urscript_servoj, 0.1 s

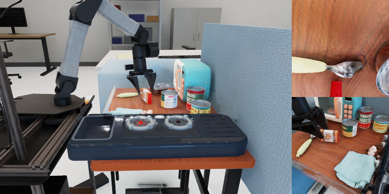R joints 31 109 76 -60 15 -77, 322 93 40, 8 -24 -97, 95 32 0, 58. Camera 294 -746 334, 3 93 -36, 100 -3 0
servoj([0.5371, 1.9091, 1.3323, -1.0471, 0.2553, -1.3514])
rq_move(56)

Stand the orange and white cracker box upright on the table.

servoj([0.5353, 1.9144, 1.3036, -1.0322, 0.2552, -1.3558])
rq_move(166)
